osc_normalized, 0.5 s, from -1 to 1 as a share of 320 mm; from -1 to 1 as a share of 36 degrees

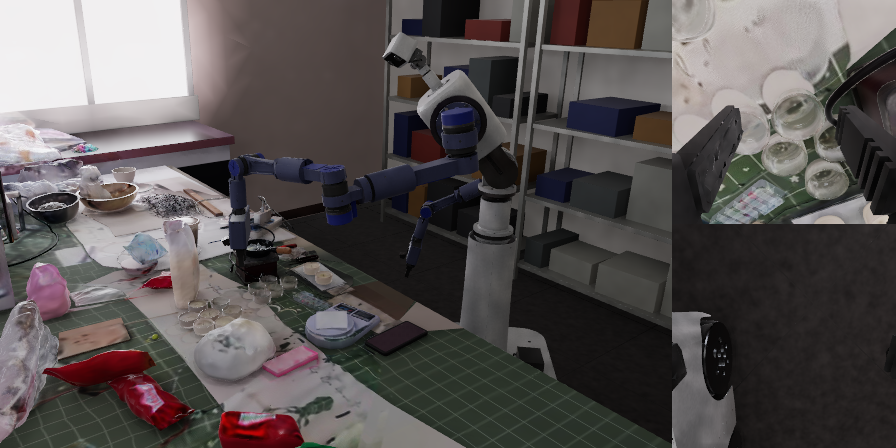R 269 -432 -268, 24 -2 -97, -1 -100 2, 82. L 728 433 119, 0 -1 -100, 21 -98 1, 43. Base. Head 26 61. Camera 177 2027 839, 16 -93 -34, -99 -17 0

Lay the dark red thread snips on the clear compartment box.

[0.000, 0.000, 0.000, 0.000, 0.000, 0.000, -0.97, -0.115, -0.276, 0.191, 0.008, 0.000, 0.453, 0.02, 0.000, 0.000, 0.000, 0.000, 0.000]
